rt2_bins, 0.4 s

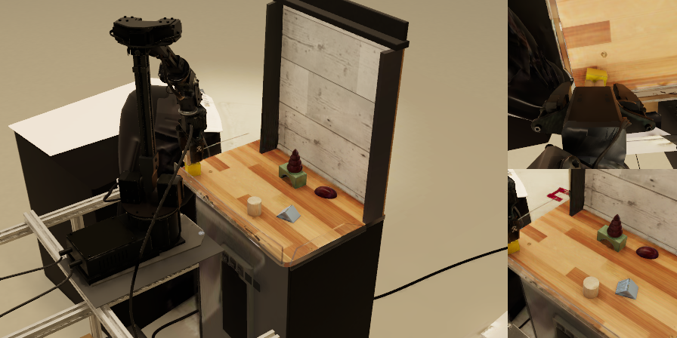R 193 190 56, 2 2 -100, -15 -99 -2, 51. Camera -432 -883 775, 51 68 -53, 80 -60 0

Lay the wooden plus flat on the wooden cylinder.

0 128 128 124 127 127 129 211
